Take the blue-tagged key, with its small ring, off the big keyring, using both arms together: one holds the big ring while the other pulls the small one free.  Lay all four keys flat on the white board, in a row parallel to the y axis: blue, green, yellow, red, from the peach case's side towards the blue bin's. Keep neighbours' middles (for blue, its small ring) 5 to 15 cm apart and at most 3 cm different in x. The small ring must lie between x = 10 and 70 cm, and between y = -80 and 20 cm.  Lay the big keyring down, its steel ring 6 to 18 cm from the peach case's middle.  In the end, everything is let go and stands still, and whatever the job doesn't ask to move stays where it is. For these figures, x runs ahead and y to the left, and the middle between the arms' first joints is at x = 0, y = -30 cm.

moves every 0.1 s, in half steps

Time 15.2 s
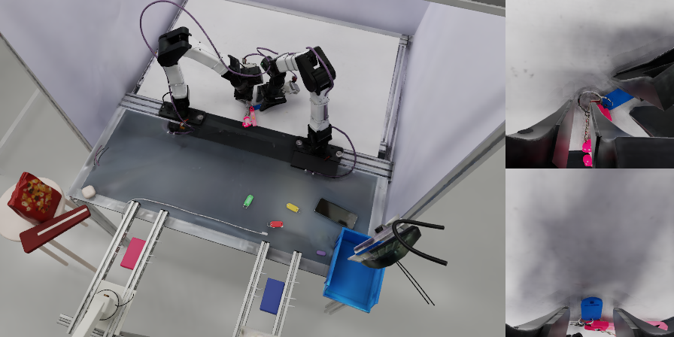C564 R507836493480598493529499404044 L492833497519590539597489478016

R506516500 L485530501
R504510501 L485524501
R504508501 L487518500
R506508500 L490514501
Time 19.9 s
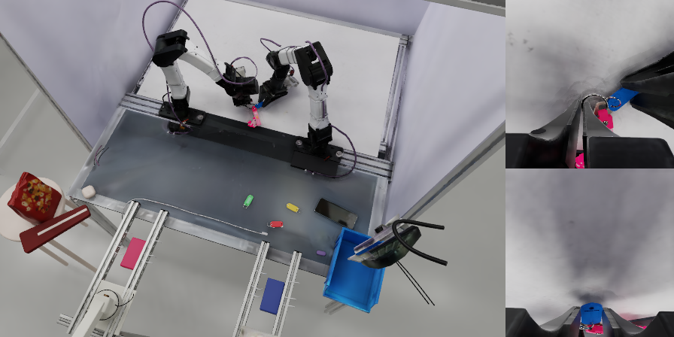C564 R509835495472594481555499417021 L493833493523585547595471507002

R562508560518506477490 L397520469492510540498
R564508559517506475490 L393522468493510542498
R564510561517506475490 L390524467491512543498
R567512562519506475490 L388526467492512545498
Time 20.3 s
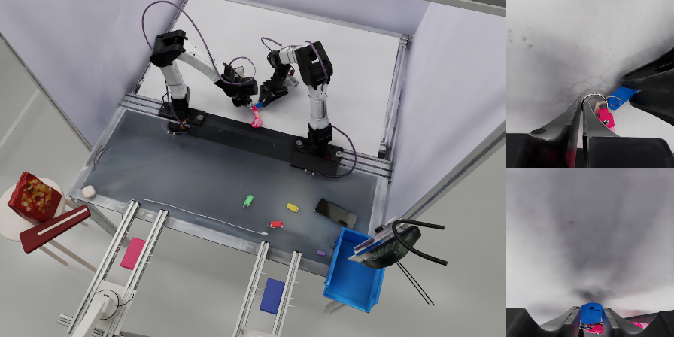C564 R510834495471593479556499417021 L493832493525584548594468507002

R567512564521508474490 L388528467490512547498
R567514564520508472490 L388528467491514549498
R567514564520508472490 L386530468489514550498
R565514563522508472490 L386530468490514552498
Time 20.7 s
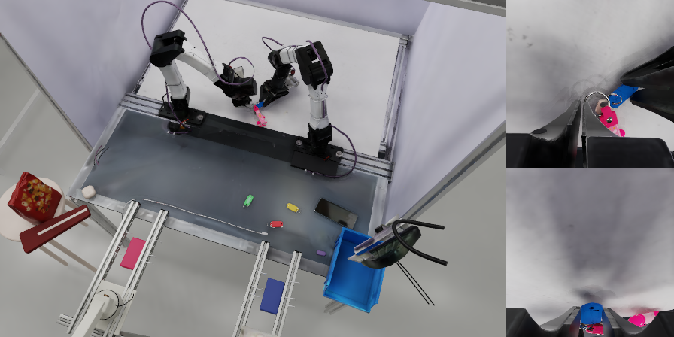C564 R513835496474595481555498416021 L490834491522586546596471507001

R565514563522508472490 L387530470490514552498
R526498540515502487490 L434508486495506529500
R496490520510496497490 L465500497499504515500
R500500500500500500490 L500500500500500500500
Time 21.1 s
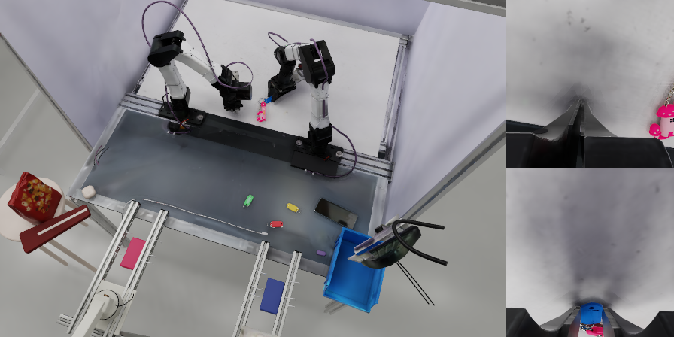C564 R520837504483598489550499414021 L480836488511590542599487503000

R500500500500500500490 L500500500500500500500
R499500496 L506500500
R499500496 L506500500
R499500496 L509488501501500497516
R499500496 L511478503501500497516
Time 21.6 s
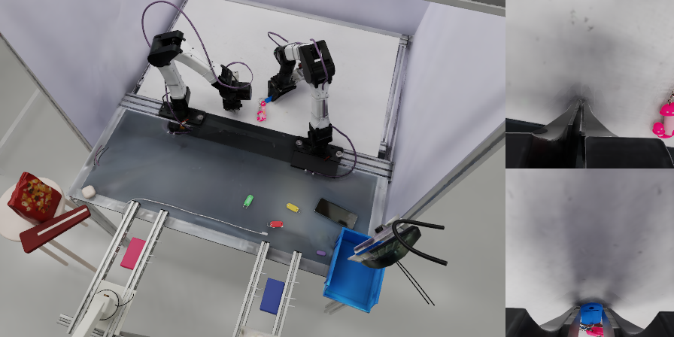C564 R520837504483598489550499414021 L479836488510591541599488502007

R499500496 L525462513504498499514
R499500496 L545448521508498498500
R499500496 L576448532515498493500
R499500496 L589460540521498493500
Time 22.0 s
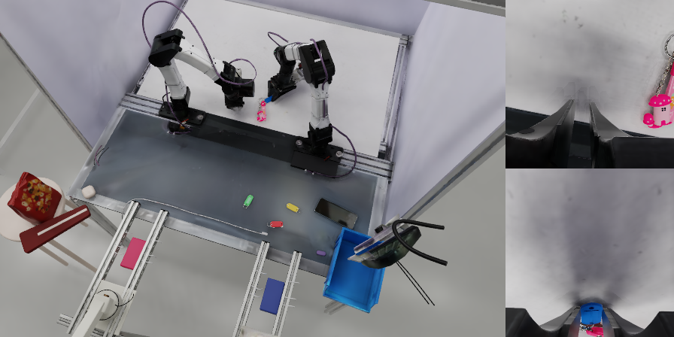C564 R520837504483598489550499414021 L482831488508591541600491501015

R499500496 L586478552527496498500
R499500496 L586484558533496498500
R499500496 L590480561534496495500
R499500496 L584478559531496492500
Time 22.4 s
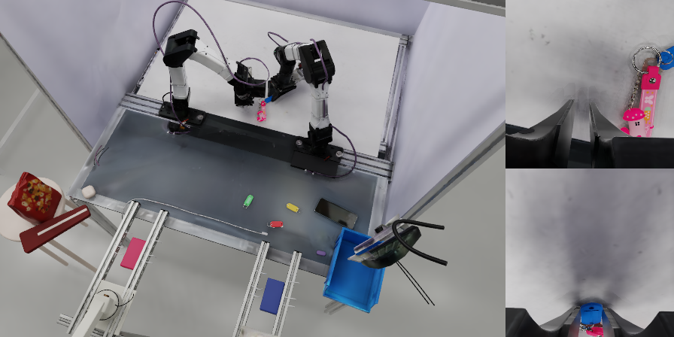C564 R520837504483598489550499414021 L491832492504587549600496499015

R499500496 L577478555529496491500
R499500496 L557480546524496490500
R499500496 L552480542522496491500
L549482541520496489500
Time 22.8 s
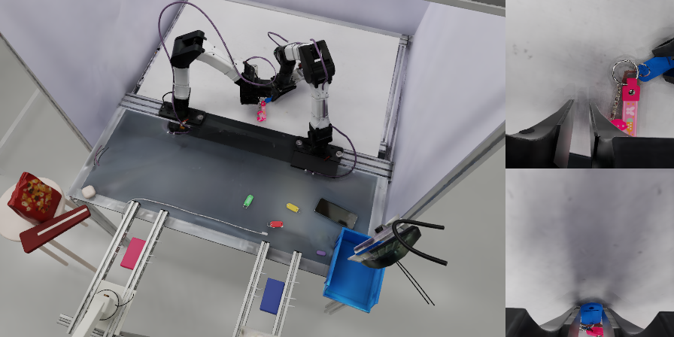C564 R520837504483598489550499414021 L496831495503584554600498499015

L553482539520496489500
L553482539519494487500
L550482536517494488500
L550484536515494487500
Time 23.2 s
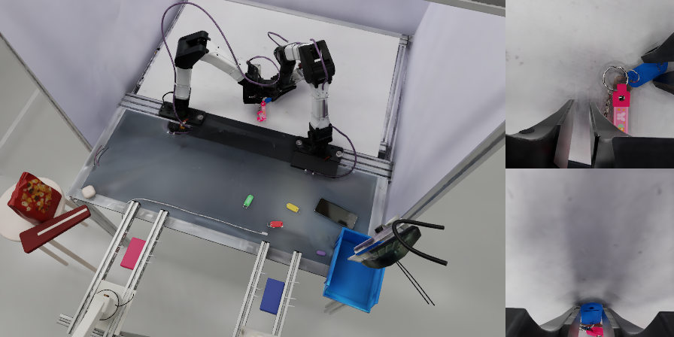C564 R520837504483598489550499414021 L498831496502582556600498498015

L548486537515494487500
L547488535515496487500
L544486532515496487500
L543484530514496485500
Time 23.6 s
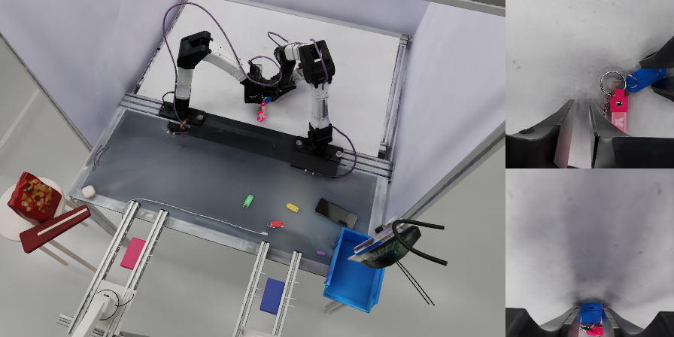C564 R520837504483598489550499414021 L499832498501582557600500498015

L545482527513496483500
L543482528513496483500
L543482528513496483500
L543482528513494483500
L540484525512494486500
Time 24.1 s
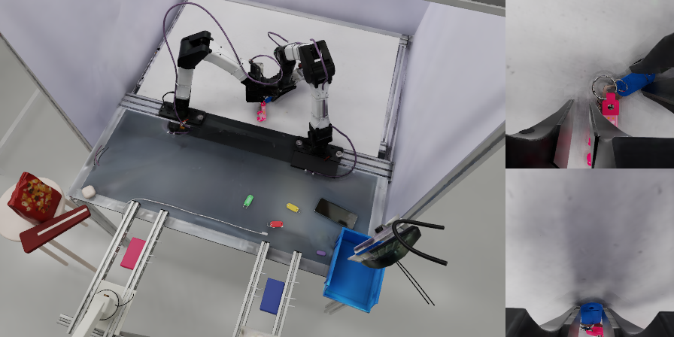C564 R520837504483598489550499414021 L502831499503580560600497499015

L528488516509496489500
L513494508504498494500
L503498503
hold
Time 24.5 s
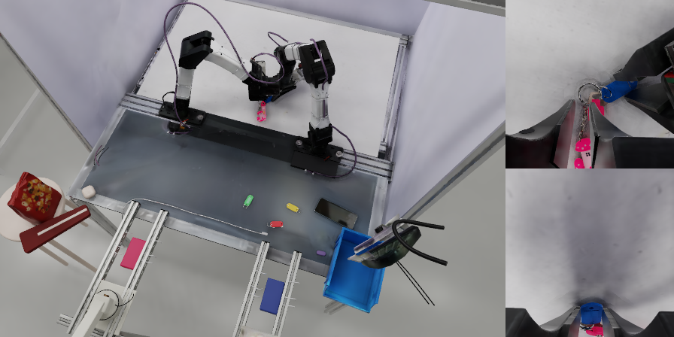C564 R520837504483598489550499414021 L505830501506578562600493499015

hold
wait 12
L494506502
L491508505
L491514505
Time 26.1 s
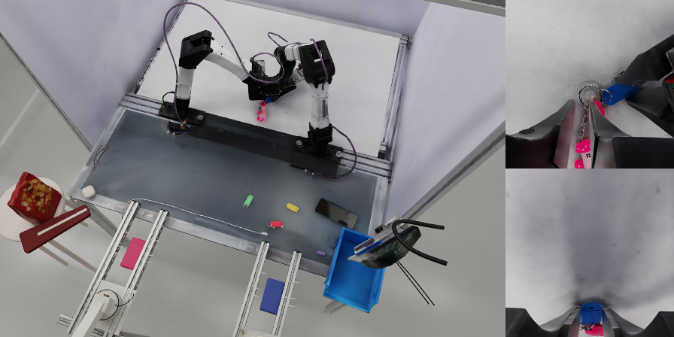C564 R520837503483598489550499414021 L505830502505578562600493501015

L489520504
L488524502
L487526500
L489526499
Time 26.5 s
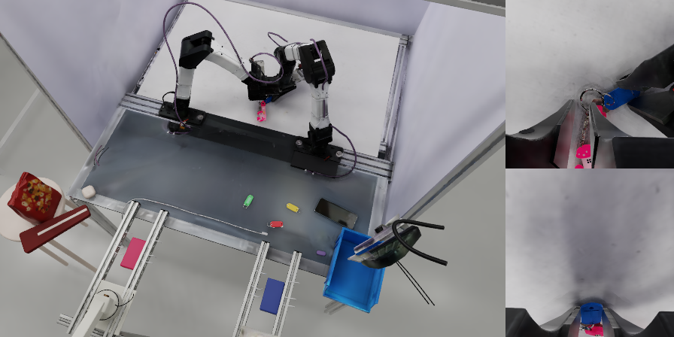C564 R520837503483598489550499414021 L504831503505578562600492501015

L491522499
L491522497
L489520497
L489518497
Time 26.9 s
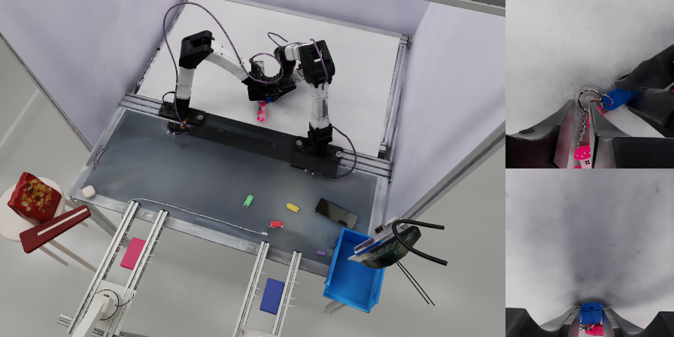C564 R520837503483598489550499414021 L505832503506578562600491501015

L487518498
L486518496
L489516497
L493510498
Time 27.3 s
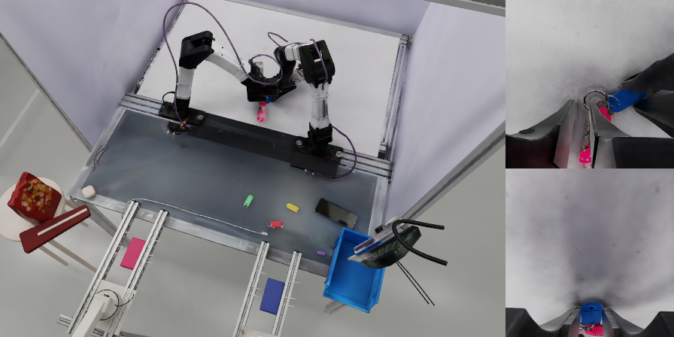C564 R520837503483598489550499414021 L503834502505578562600493501015

L499506498
hold
hold
hold
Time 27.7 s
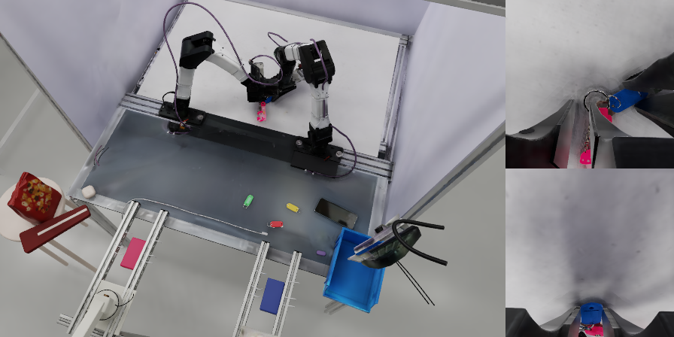C564 R520837503483598489550499414021 L503834502506578562600493500015

hold
L498506501
L498512501
L498510501
L500510500
L502508499
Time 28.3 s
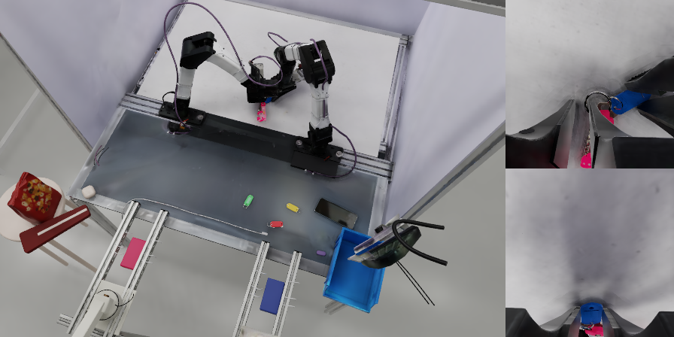C564 R520837503483598489550499414021 L503835502505578562600493500015

L500510500
L500512500
L498512501
L498512501
L498512501500498500493
L498512501500498500493
L498512501500498500494
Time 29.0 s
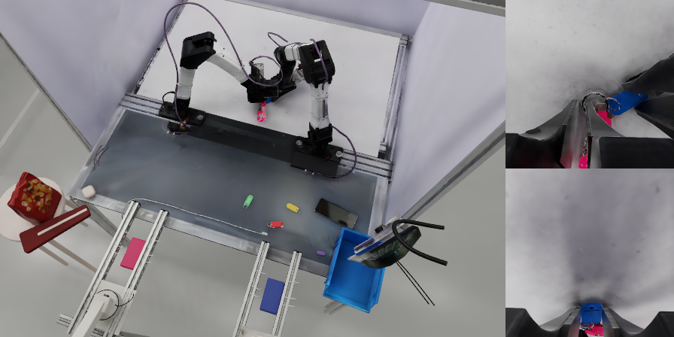C564 R520837503483598489550499414021 L504836503506578562600492500007

L496514499
L495512497
L495512497
L495512497499498503494
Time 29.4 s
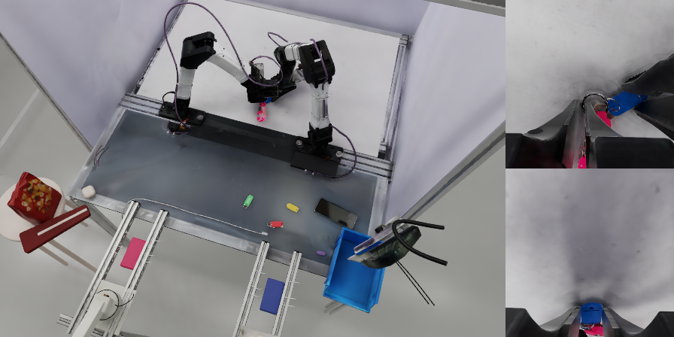C564 R520837503483598489550499414021 L504836503507578563600492500005

L495514497499498503494
L492512496
L492512496
L492512496
L492512496
L492512496
L492512496
L492512496
L492512496
L492512496
L492512496
L492512496
R509494501508498499490 L494500496506498506498
R518490503515498501490 L497488497515498508498
R530482503523496501490 L494480496524496515498
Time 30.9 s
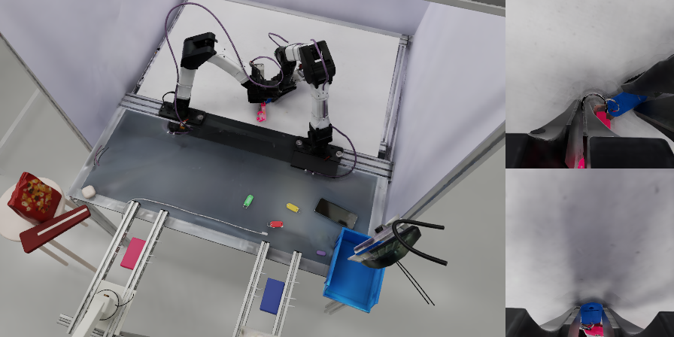C564 R520837503482598491550501413021 L504835503506576565600493499003

R541474503531494498490 L493470498530494522498
R551470507535492497490 L487462498535494529498
R553464514541492497490 L472454503537494536498
R556466522541492495490 L453448509537494543498
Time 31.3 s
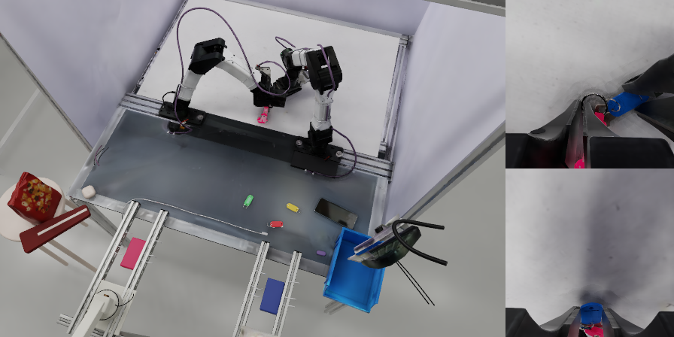C564 R526835501481598503551512415021 L510833500502568574600497500003

R557468526539494491490 L436448510533494550498
R549478526530496490490 L427458514526494548498
R553486527526498483490 L413462510519496553498
R559494525521502480490 L401466507515496558498
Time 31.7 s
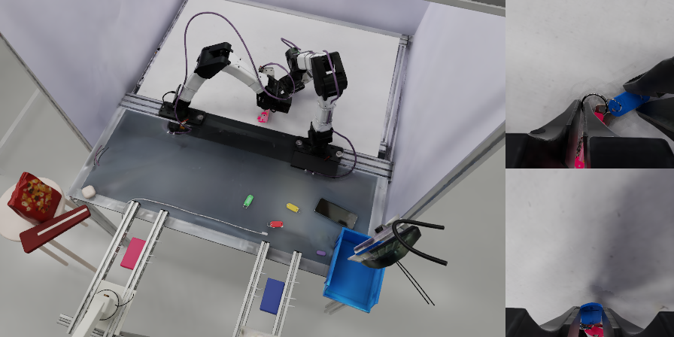C564 R528831502478597513553523418021 L511830500498560580600499504003

R560496522518504479490 L401470505510498558498
R566500521515506476490 L394472505508500563498
R569502519512506473490 L386472504504500564498
R568504520512506471490 L386474504503500566498
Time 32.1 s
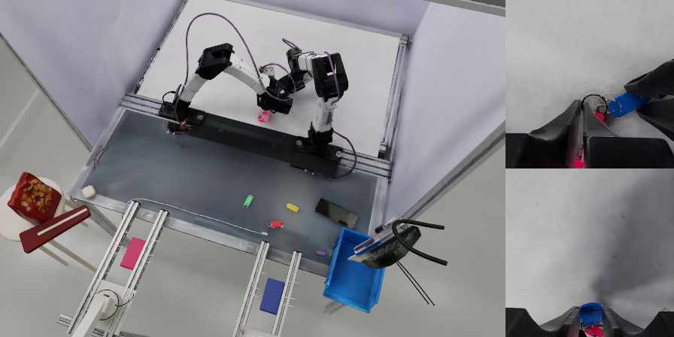C564 R528831503477596515553526419021 L511829501497557582600499505003

R573506518511508469490 L381474503501500567498
R578506519510510467490 L377474503500500571498
R580506520510510467490 L374474501499500574498
R583508521510510465490 L372474500499500574498
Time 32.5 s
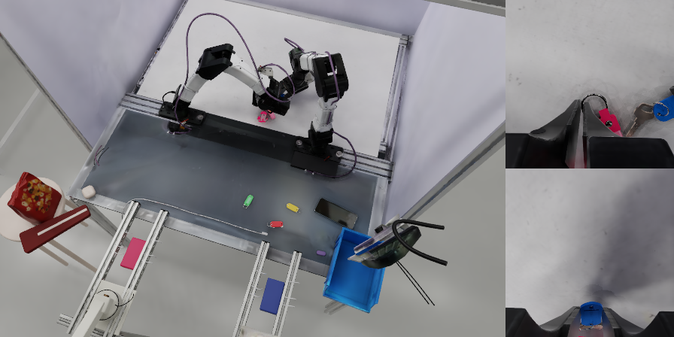C564 R534832503484597516552522417021 L502829501486556582598517505003

R554500518511504475490 L420474499499500547498
R533498510508498480490 L453472499501500527498
R529498512509498482490 L468474498500502519498
R529498512510498484490 L474476498501502515498
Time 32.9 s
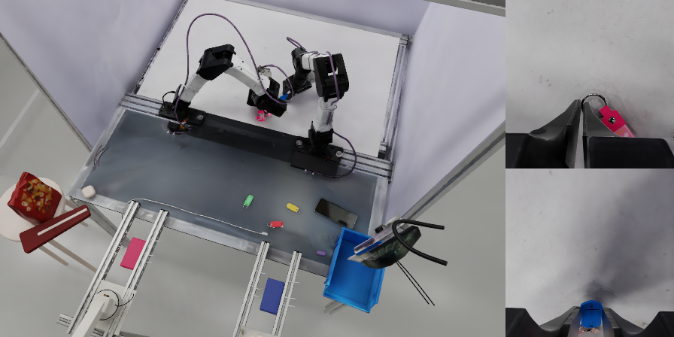C564 R537833504488598516551520417021 L496829501479555581596529505003

R527498512510498484490 L479476499502502512498
R525496513510500484490 L480476498502502512498
R525496511510500484490 L483476499501502510498
R525496511508500487490 L485476499501502510498
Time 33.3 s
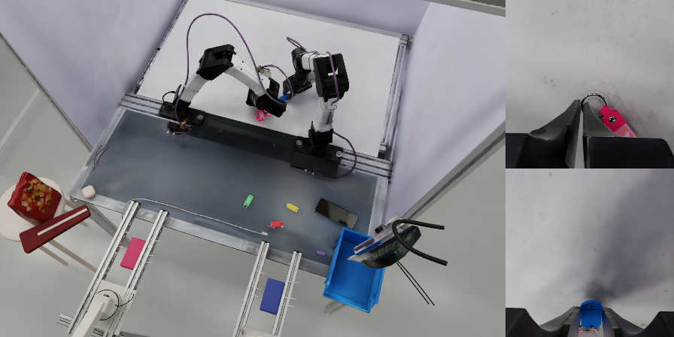C564 R537832504489598516552520417021 L495828501478554581595531505003

R525496511508500487490 L487478498501502508498
R520498510508500487490 L493480498
R513500508506498492490 L499484496
R506500504 L504488499
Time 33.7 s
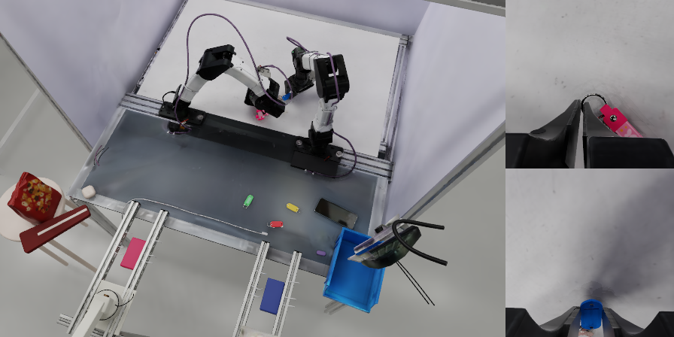C564 R540832505494598519553519418021 L492827501476552582593536504003

R501500504 L508490498
R497500503 L510492499500500494498
R497500503 L510492499499498492498
R495500504 L510494499500498494498
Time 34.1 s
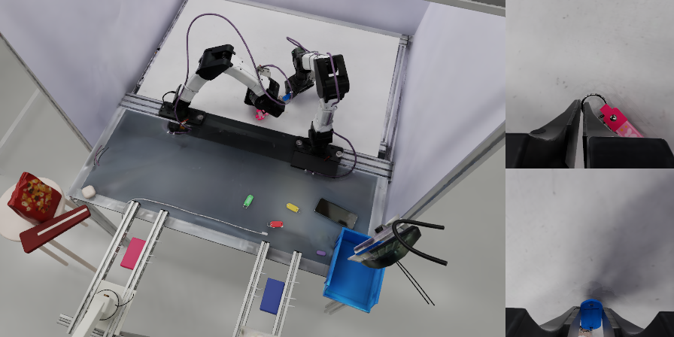C564 R540832504495598519554519418021 L493826501476552582593536504003

R495498504 L508496499500500494498
R495498504 L504500501
R497498503
R496498501 L500504500
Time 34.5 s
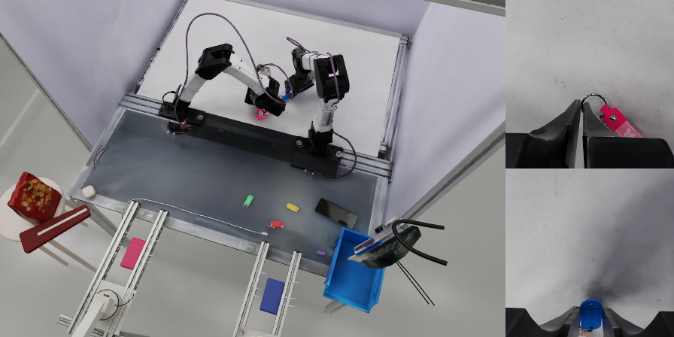C564 R540832505495598520554520418021 L493825501477553582594534504003

L500506500
L500506500
L500506500
L500506500
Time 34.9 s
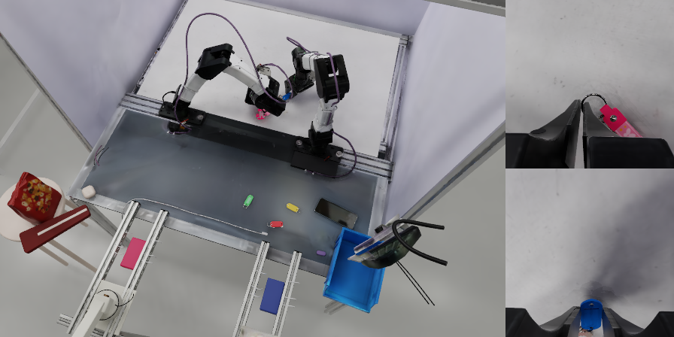C564 R540832505495598520554520418021 L494825501477553581594534504003

L498504501
L496504501
L496504501
L496502501
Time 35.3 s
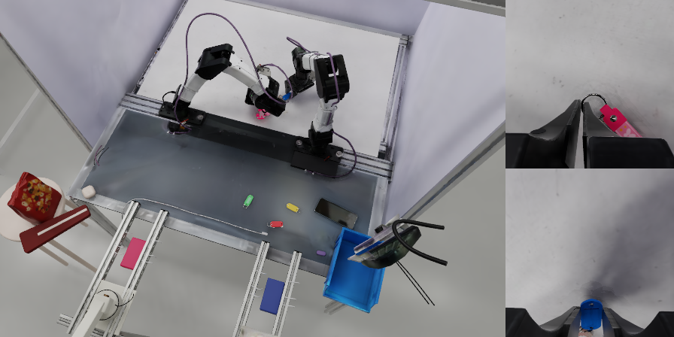C564 R540832505495598520554520418021 L494826501478553581594533504003

hold
hold
hold
hold
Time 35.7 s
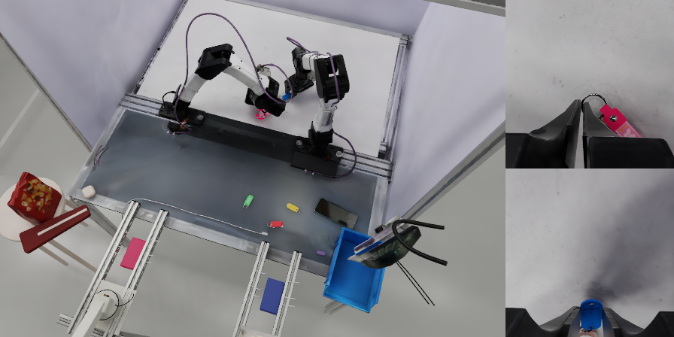C564 R540832505494598520554520418021 L494826501477553582594533504003

hold
hold
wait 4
R500484500 L498488501
R500466500497498499490 L496476501498500501498
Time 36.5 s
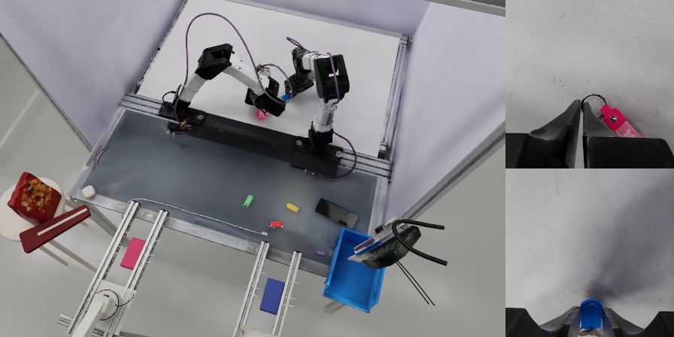C564 R540832504494598519554519418021 L494826501477553582594534504002

R497444499497486497490 L492458502494504500498
R495422504496476495490 L490442503489506499498
R480428490496462493490 L482426508483510499498
R470444468491454492490 L470422510477512501498
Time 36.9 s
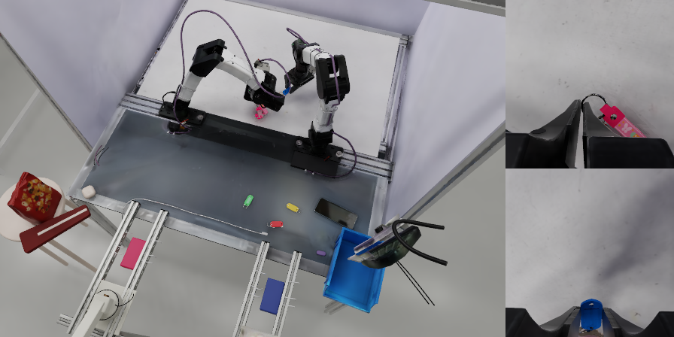C564 R539823506494598519561518423021 L493818501482557580595530500002

R455472441486446490490 L454428515477510506498
R450484432485444486490 L449438519475508506498
R447486435489444487490 L443448519479504507498
R448484443491444486490 L437456519484502508498
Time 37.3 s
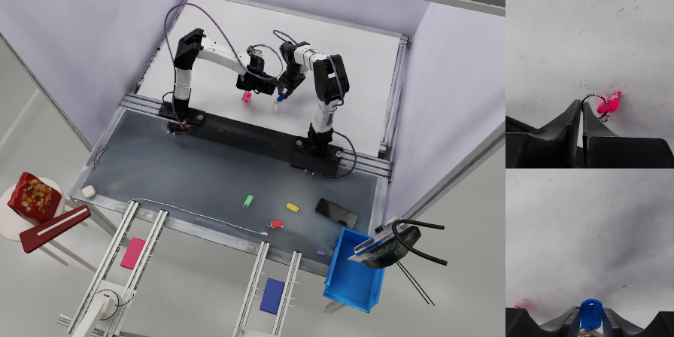C564 R531822495494599510580510440021 L486807504485564576596528495002

R452492449495446485490 L433464520488498508498
R455498452494448483490 L431468521492496509498
R467524471496454482490 L428474524494492508498
R478544490496460482490 L424480525494490508498
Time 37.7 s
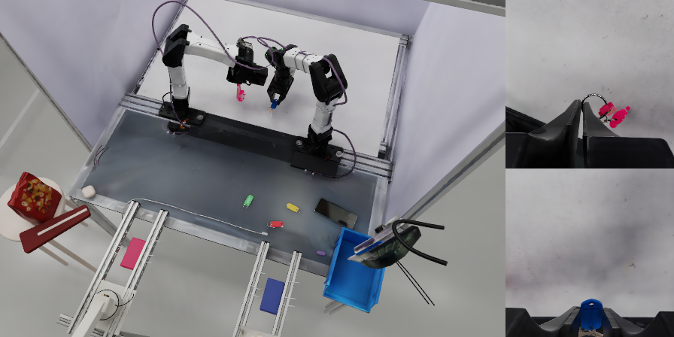C564 R523822487497600505592505461021 L476802507482565574596529497002

R497556522498472486490 L421486528494490506498
R506560544501482491490 L421492528494488506498
R509554554505488496490 L422496526495488504498
R510548558508492498490 L426500524495488504498
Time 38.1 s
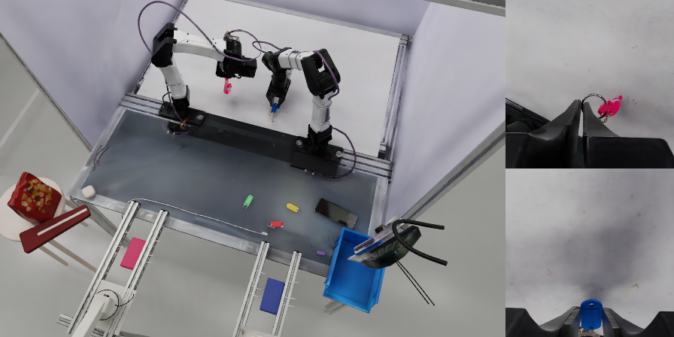C564 R524830490501600502595500469021 L464800512477566572596529505002

R508538550508494498490 L428502524495488504498
R505534542505492496490 L428502526495488504498
R504524532505494496490 L433502526495490504498
R503518528505494496490 L442502523495492504498
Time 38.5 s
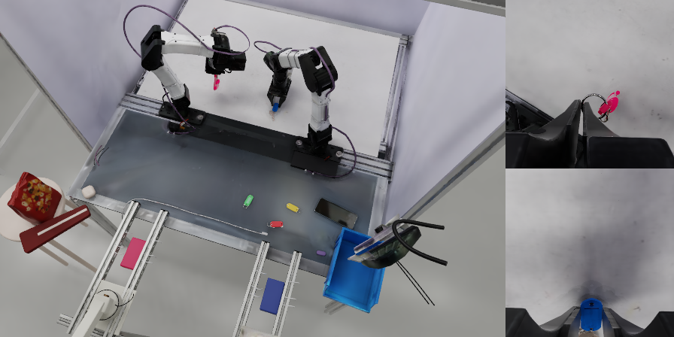C564 R525834493501600502595500469021 L452800516470566569595530512002

R501514529508494498490 L456502521497494503498
R501512527508496498490 L470502518
R501508521505496496490 L478504516499498503498
R501506516503496497490 L484502516
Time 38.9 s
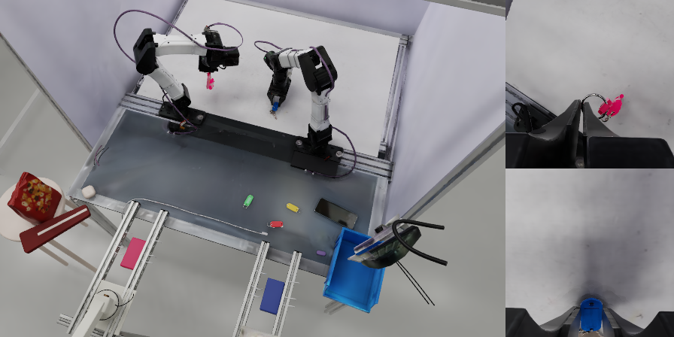C564 R524835495500600504595501470021 L445800518467567567594531516002

R502506514 L488502514500498500498
R502506514 L494502515
R502506514503498497524 L494502515
R500500513504498499524 L492500515502500499498
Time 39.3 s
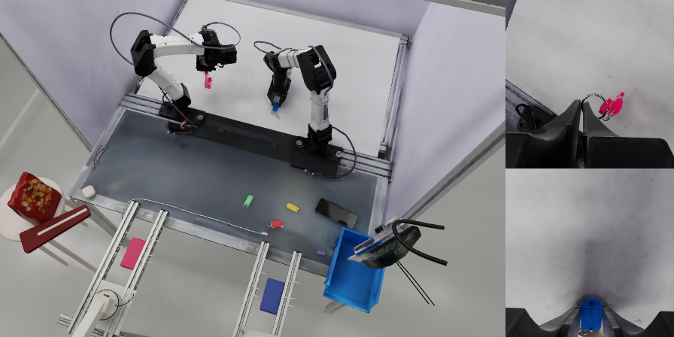C564 R525836496502600504596499471032 L443801518466567566593531517002

R499498511504500499522 L490500516
R498498507 L496500514
L502500512
L508500512
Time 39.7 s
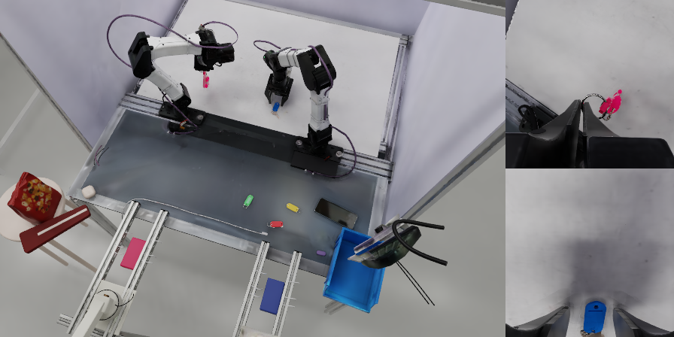C564 R525836497502600506596500472044 L441800519466567565593531518002

L508500512
L508500512
L508500512
L508500510
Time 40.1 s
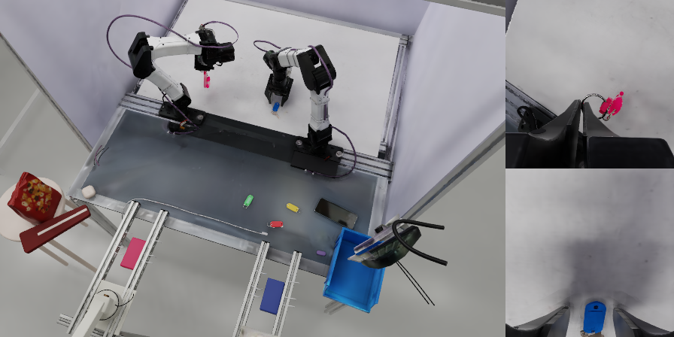C564 R525836497502600505596500472044 L441801519466567566594530517002

L505500509
L504500505
hold
hold
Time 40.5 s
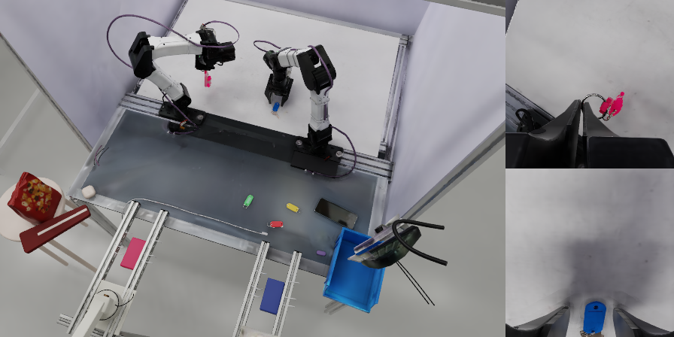C564 R525836497502600505596500472044 L442801520466567567594531517002

hold
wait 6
R501486496 L487500504
R500474494 L475500508498498501498
R495454485500498500500 L452500516500490500498
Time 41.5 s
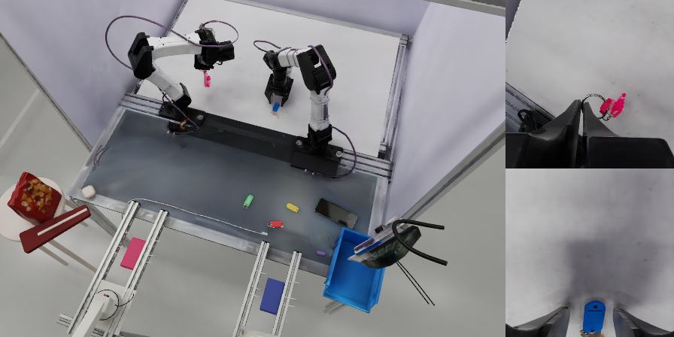C564 R525836497503600505596499471044 L440801521465567566593531518002

R492434475501496502500 L440498522499486498498
R487424460503486503500 L432500522499482498498
R483422447505476503500 L432500522500482500498
R480436433505466503500 L434500517500482500498
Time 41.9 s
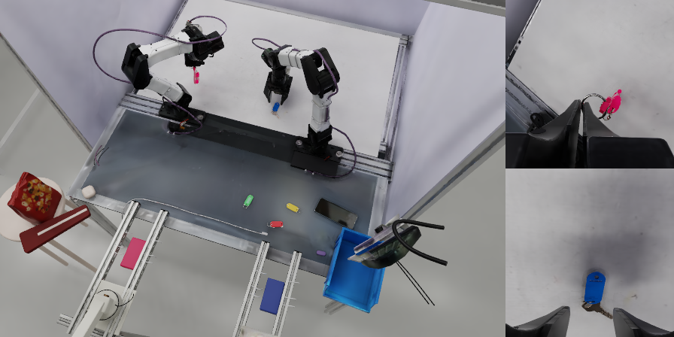C564 R523827493501600507597500476044 L428800524456567560590531531002

R481452424502458499500 L435502515500480500498
R488470418501450497500 L434500511500478500498
R493484410499446496500 L435502507500476500498
R499494408501442496500 L437502500499476498498
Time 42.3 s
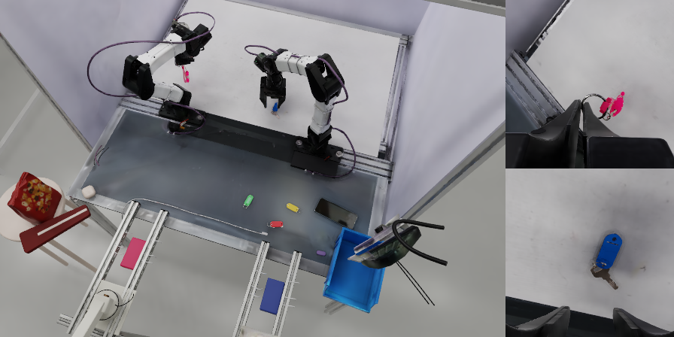C564 R518823482499600509600501497044 L415800525446566552583532546002

R497496415501440497500 L438504497499476498498
R497496419504440499500 L438502491501474496498
R495496426504440499500 L441504488501474496498
R495498428504440499500 L444506485500472494498
